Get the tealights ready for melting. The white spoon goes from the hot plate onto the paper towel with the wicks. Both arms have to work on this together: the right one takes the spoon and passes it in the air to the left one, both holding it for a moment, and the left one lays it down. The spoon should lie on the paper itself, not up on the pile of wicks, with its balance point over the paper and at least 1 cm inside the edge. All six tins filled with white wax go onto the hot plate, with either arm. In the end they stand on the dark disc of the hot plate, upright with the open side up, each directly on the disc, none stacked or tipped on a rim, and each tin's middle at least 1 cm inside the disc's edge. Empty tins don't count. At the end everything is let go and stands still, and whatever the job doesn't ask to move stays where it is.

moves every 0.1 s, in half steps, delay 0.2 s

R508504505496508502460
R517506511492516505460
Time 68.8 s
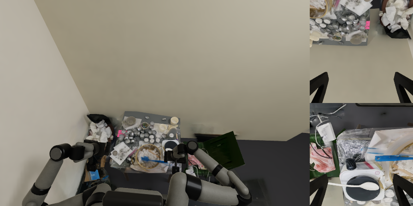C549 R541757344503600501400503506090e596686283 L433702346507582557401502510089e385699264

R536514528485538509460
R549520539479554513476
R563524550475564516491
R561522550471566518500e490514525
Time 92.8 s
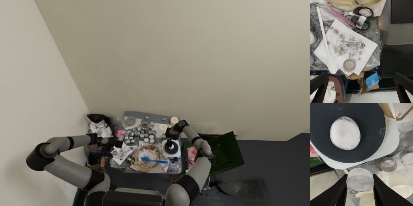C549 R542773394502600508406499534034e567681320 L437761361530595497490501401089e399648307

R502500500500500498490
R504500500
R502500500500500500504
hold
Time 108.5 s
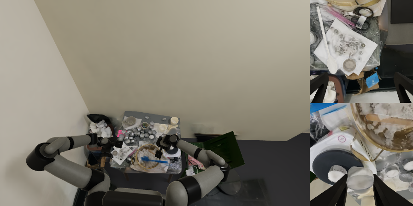C549 R528769372508599515411500546034e580680307 L437761361530595497490501401089e399648307

R516524505
R510516505500502500490
R500506500
R496498500500500500504
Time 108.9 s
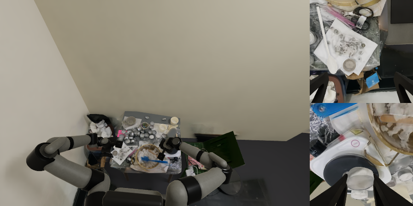C549 R533774372509599514413500550034e582680306 L437761361530595497490501401089e399648307

R496498500
R496498500500500500490
hold
R500498500500500500504
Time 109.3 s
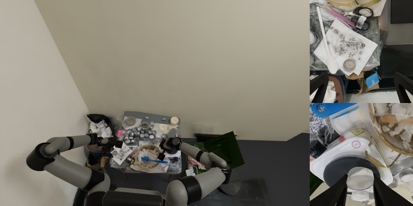C549 R532774372508599515413500550034e581681306 L437761361530595497490501401089e399648307

hold
R502508504500500500490
R507518508
R509524509500500500504
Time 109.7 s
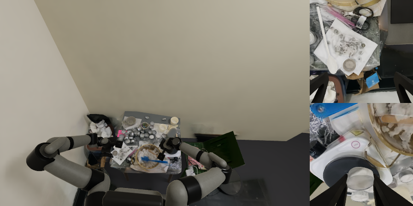C549 R532774372508599515413500549034e581681306 L437761361530595497490501401089e399648307

R512526507
R509522507500498500490
R507516508
R502510504500500500504
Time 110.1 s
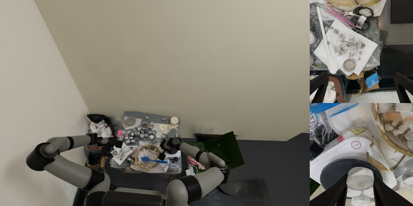C549 R534778374508599515413500550034e581683307 L437761361530595497490501401089e399648307

R502506502
R502502500500500500514
R502502502500500500508
R502502502500500500505
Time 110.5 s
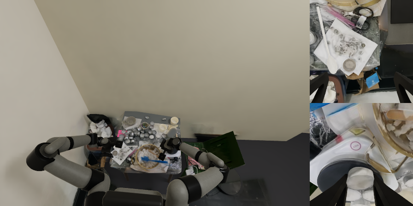C549 R534779374508599515413500549037e580684307 L437761361530595497490501401089e399648307

hold
hold
hold
hold
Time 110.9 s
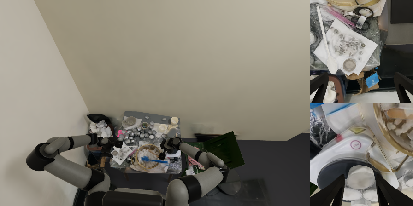C549 R534779374508599515413500549043e580683307 L437761361530595497490501401089e399648307

R500486498
R498472494
R496460500500504502500
R496458506498512502500
R483474523496530506505
R470490538497546512505
R449500547493560518500
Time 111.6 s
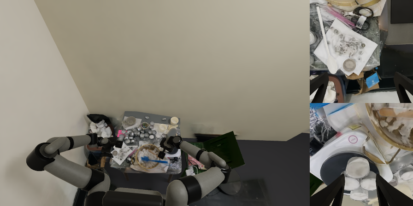C549 R533772376507599513418498557044e580683308 L437761361530595497490501401089e399648307

R443510544489566521500
R439510548489568523500
R437508550491568523500
R437508550489570523500
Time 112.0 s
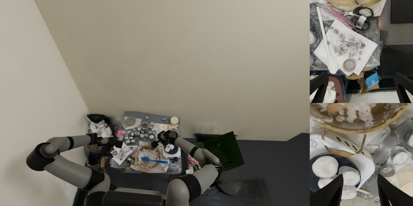C549 R523772388498600509452491587047e574690314 L437761361530595497490501401089e399648307

R435508548489570523500e436562534
R433508546489568523500e428560535
R433510544489566523500
R440510540491558521500
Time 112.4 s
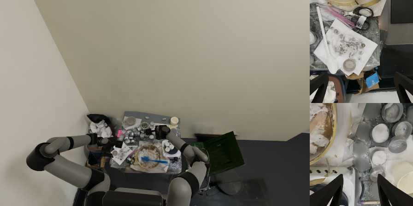C549 R513772400487599508502492600047e562700321 L437761361530595497490501401089e399648307

R444504536493550518500
R457522521495534512500
R469540512497522510500
R486556501496512504500
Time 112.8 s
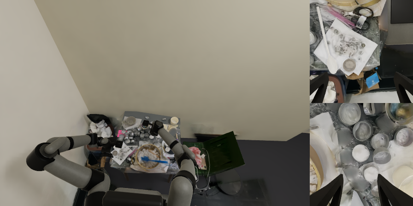C549 R504774408479597510536498593047e549707326 L437761361530595497490501401089e399648307

R496560496
R498544498
R494530498
R494512500
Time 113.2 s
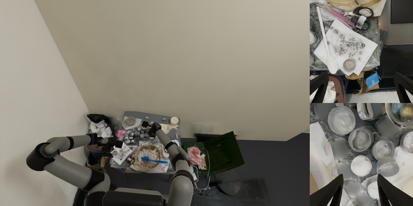C549 R503785408478597509542501591047e543711326 L437761361530595497490501401089e399648307

R498502502
R500498500
hold
hold
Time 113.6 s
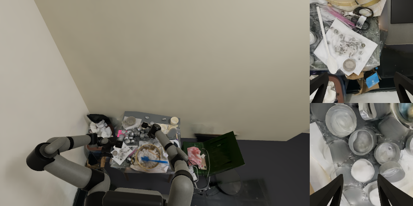C549 R502787408478597510541500591047e541712326 L437761361530595497490501401089e399648307

R500510500
R500520500
R498530500
R496534498
R496528498
R494520498
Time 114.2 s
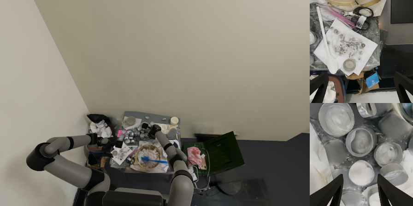C549 R502792408478597510542500591047e540713326 L437761361530595497490501401089e399648307

R496512500
R496506500
R498502502500498502480
R498502502500498502480
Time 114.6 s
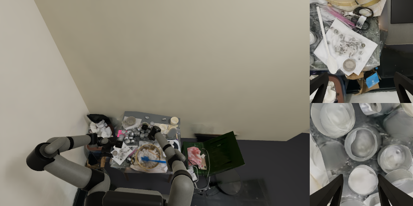C549 R502795408478597509542500591047e538714326 L437761361530595497490501401089e399648307

R500502500500500500489
R500502498500500500490
R500502498498500500490
R500502498498500500490
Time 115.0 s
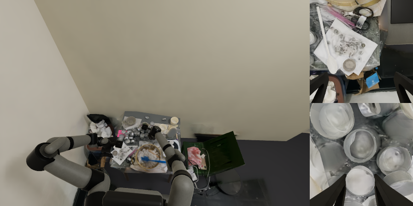C549 R502795408477597510541500591037e538714326 L437761361530595497490501401089e399648307

R506488498
R514476497
R514454499
R510438501
R506410500
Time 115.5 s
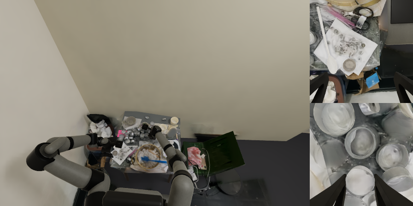C549 R503791408478597509541501591037e541713326 L437761361530595497490501401089e399648307

R510394495502502500490
R538416473500508498490
R563444450500512498490
R591482420496516498490
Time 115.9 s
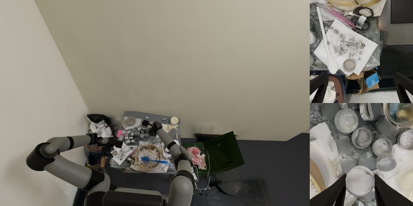C549 R504772407477597512542499591037e551709323 L437761361530595497490501401089e399648307

R608502403496518498490
R614508396496520498490
R614502398498520498490
R608500403498518498490
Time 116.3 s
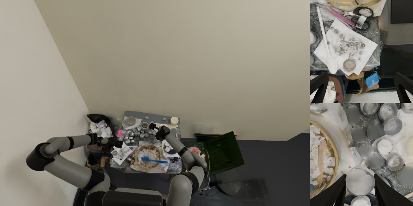C549 R521769389479597513551500586037e569710311 L437761361530595497490501401089e399648307

R602504401496518498490
R583508414496514498490
R566508430496512498490
R537518457496508500490
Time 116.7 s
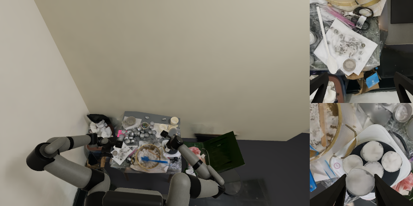C549 R541768373481597516561499580037e584711295 L437761361530595497490501401089e399648307

R519526481
R504528498
R496526506
R495512508
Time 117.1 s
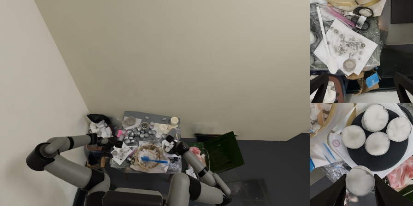C549 R546771367482597515564500577037e587712287 L437761361530595497490501401089e399648307

R494502506e501492508
R498496506e503490508
R498494502
R500496502
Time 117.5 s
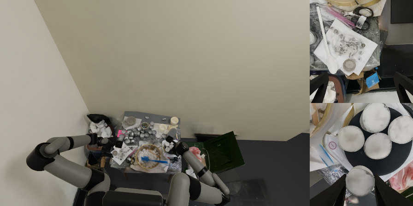C549 R545773369481597515564500577037e587713288 L437761361530595497490501401089e399648307

hold
hold
hold
hold
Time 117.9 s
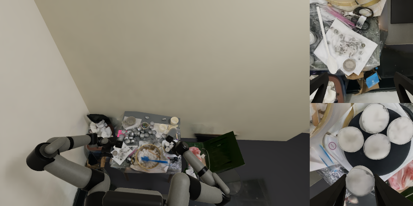C549 R546773369482597516564500577037e587712288 L437761361530595497490501401089e399648307

hold
R496510500
R494520502
R494524506
R495522512
